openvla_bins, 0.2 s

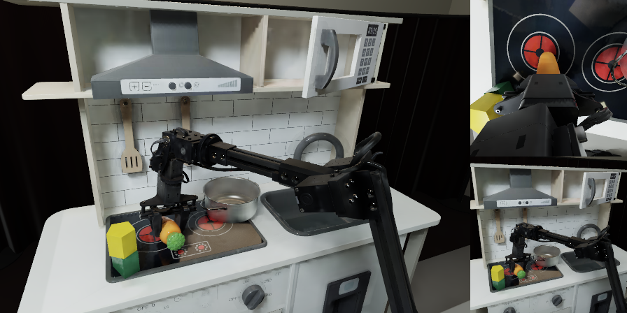R -117 123 532, -15 93 35, 86 -5 51, 34. Camera 356, 3 -93 -37

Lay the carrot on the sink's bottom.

150 128 123 127 132 128 0
